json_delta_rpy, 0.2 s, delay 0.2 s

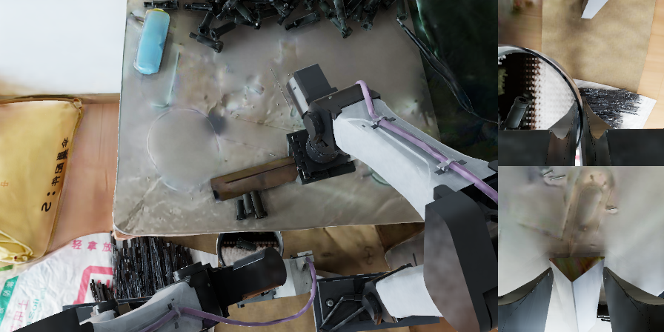R 261 -121 19, -1 -6 -100, -99 -16 2, 51. L 51 -23 -40, -1 -54 -84, -99 -8 6, 5. Camera 102 -4 704, 24 -2 -97, -10 -100 0

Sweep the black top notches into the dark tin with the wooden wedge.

{"right": {"position": {"x": -14.9, "y": -2.2, "z": 0.2}, "grip": 0.11}, "left": {"grip": 0.00}}
